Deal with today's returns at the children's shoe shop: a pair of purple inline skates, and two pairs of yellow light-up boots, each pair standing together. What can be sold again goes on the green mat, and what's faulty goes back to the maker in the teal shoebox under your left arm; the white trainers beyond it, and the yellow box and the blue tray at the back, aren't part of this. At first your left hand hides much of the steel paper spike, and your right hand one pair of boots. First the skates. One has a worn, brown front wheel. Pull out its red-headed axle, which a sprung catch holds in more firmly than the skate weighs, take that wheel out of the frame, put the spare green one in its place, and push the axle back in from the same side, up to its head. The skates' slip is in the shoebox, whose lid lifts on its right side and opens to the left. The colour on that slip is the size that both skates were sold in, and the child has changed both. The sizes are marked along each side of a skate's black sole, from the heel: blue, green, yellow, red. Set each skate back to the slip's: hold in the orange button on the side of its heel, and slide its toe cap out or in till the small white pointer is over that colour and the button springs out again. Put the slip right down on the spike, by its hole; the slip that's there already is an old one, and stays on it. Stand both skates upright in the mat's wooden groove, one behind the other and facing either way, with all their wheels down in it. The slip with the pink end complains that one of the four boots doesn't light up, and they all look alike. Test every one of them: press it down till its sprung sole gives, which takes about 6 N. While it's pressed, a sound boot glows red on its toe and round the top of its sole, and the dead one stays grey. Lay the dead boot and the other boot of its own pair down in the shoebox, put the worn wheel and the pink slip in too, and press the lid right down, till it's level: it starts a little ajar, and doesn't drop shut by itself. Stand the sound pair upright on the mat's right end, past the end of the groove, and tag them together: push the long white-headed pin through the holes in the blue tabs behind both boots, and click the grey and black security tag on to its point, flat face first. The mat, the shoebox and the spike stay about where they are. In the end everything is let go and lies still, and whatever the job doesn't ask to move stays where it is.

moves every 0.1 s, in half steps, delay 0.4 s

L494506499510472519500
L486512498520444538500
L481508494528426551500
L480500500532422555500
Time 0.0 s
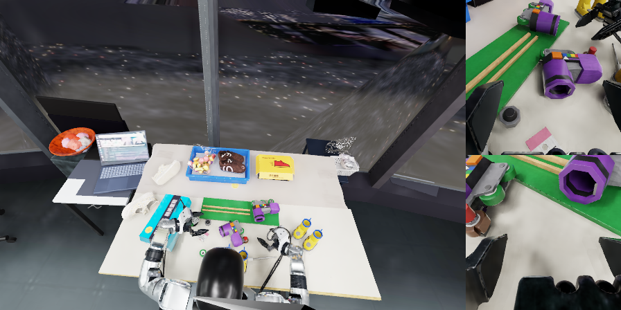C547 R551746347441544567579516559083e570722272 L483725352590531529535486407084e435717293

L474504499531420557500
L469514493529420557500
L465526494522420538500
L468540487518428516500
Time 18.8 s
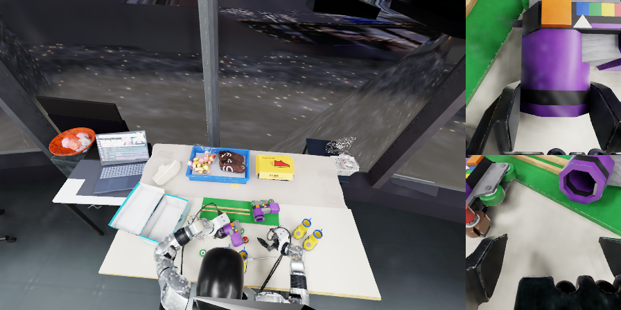C547 R551746347441544567579516559083e570722272 L504749351553582523542499409050e448707315

R485460524530480440485 L498448498493490491490
R478444533539472419491 L498410502483472470490
R474442533543472417500 L507378509476458450490
R475444531541474415500 L514372531471444439490
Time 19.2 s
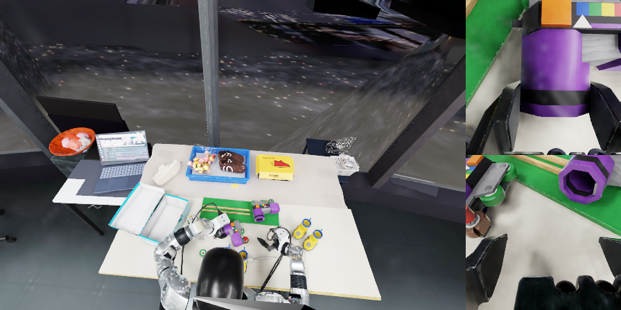C547 R551746348441545567579514560080e571721272 L504749351553582523542499409050e448707315

R477446529541478413500 L519378544467442435490
R475444527540486411500 L529392581471440439490e535486524
R473446525542492411500 L538402606473442443490e536462534
R470444523542498411500 L547412630478440446490
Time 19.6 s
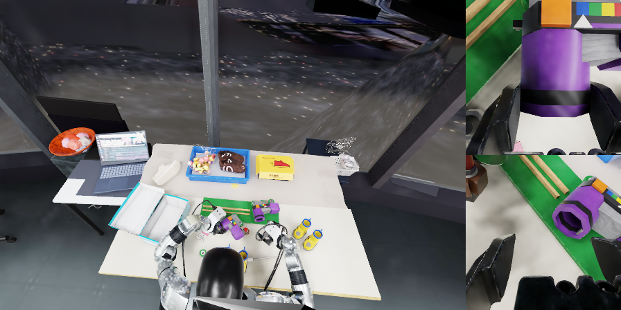C547 R548737353452553570564467569069e574717276 L503737353559576526558483420050e448707315

R474444521542504411500 L553422633476442448490
R474444519544506410500 L534448589484462466490
R476446519544506410500 L510470549494480483490
R465446532547500414500 L499484512501496492490
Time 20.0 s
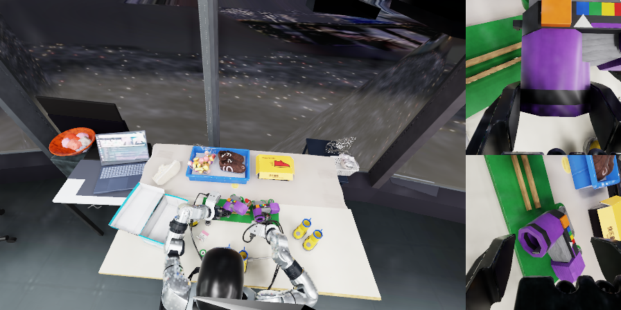C547 R542726358473555579528425561069e576709285 L508721367569561539571451450050e455706319

R459442545549498414500 L506476503505500493490
R448436560551492416500 L508472503507502493490
R440424571555488415500e440480543 L508472503507502493490
R462450553538492443500e466496520 L510476501505502493490
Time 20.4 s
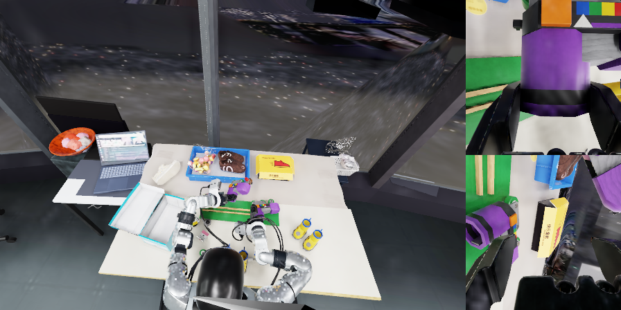C547 R535714363498539592481409538069e571699301 L513717380569555548571436471050e462700323

R483468528521498471500 L504482502
R497476510511500493500 L502490500
R496478504508500497500 L502494500
R496480504508500499500
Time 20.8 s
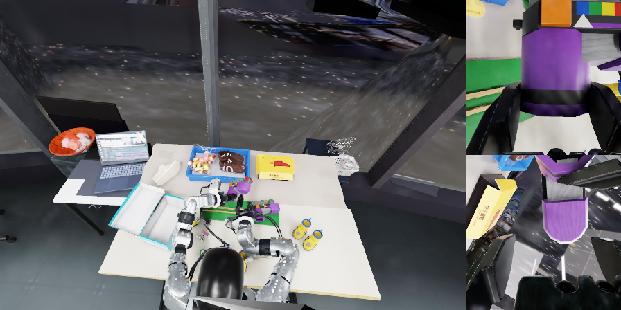C547 R526704372503512599438422512069e560693312 L513715380570553548570435471050e463700323

R496480504508500499500
R498486504506500501500
R498488502
R500492500
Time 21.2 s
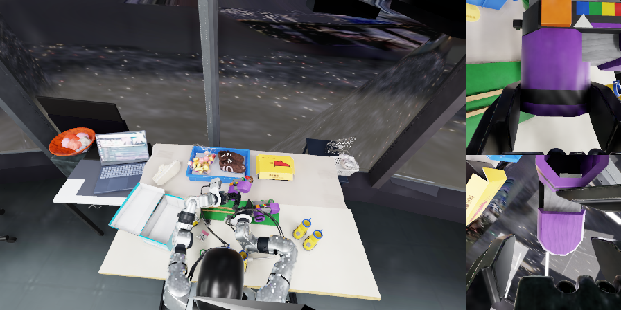C547 R525703374504508600432427508069e559693312 L514714380570551549569435469050e463699323

R500496500
hold
hold
hold
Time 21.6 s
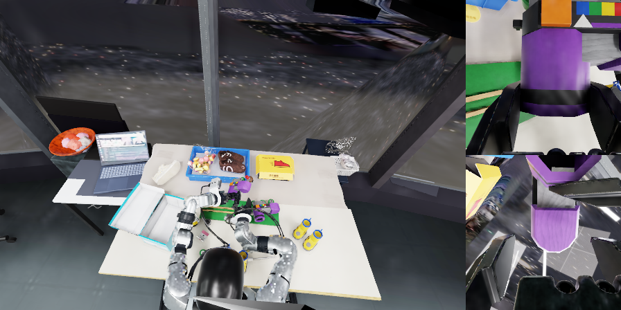C547 R524701375504506600432427506069e559693312 L514714380570551549569435470050e463699323

hold
R499502526
R498504555500500502500
R503510564
R508512555
R508510539
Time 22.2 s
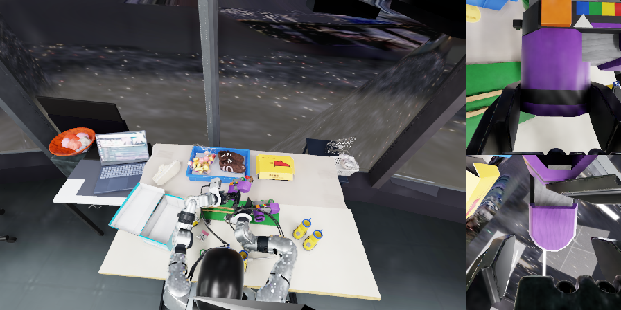C547 R524700375503504600432426505069e558693313 L514714380570551549569435470050e463699323

R505512530
R504510516
R503510508
R502508502496500502460
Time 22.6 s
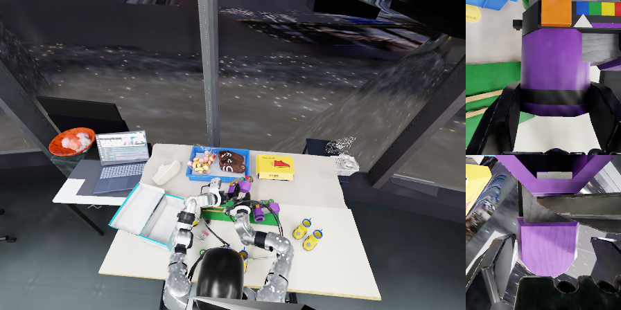C547 R524700384503503600433426504069e556694314 L514714380570551549569435470050e463699323

R502508502496500502460
R498506500498498500460
R496504500498498500460 L500504498
R496504500498498500460
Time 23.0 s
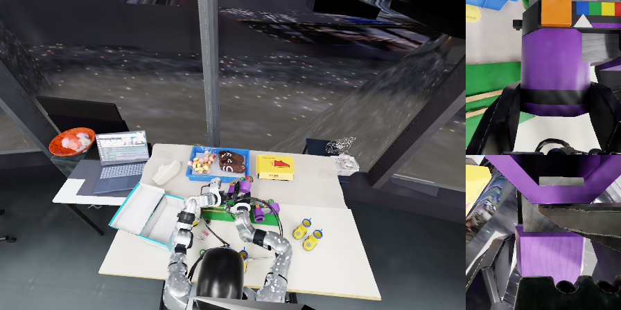C547 R524701387503504600433426505062e555694314 L514713381570551549569434470050e463699323

R498502500498498500460
R498502498
hold
hold
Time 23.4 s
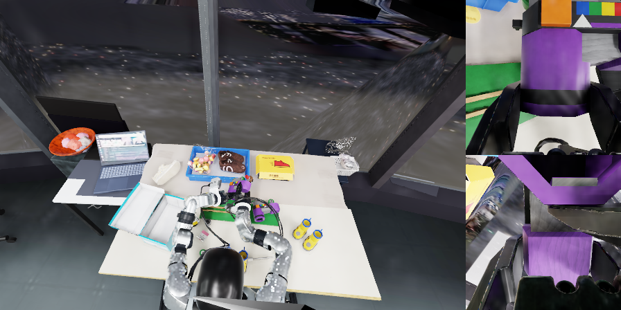C547 R525701387504504600434426506051e555694314 L514713381570551549569434470050e463699323

hold
hold
hold
L500500500500502500517
